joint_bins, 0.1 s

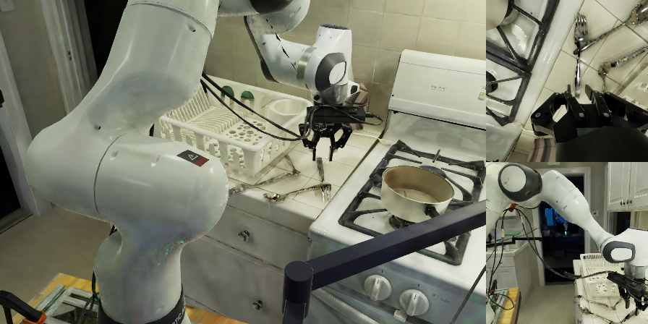R joints -4 39 -11 -99 9 138 -33, 650 -163 37, 0 0 -100, -26 97 0, 37. Camera -368 -266 628, 81 26 -52, 30 -95 0

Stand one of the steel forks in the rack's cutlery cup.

128 128 128 127 128 129 128 110
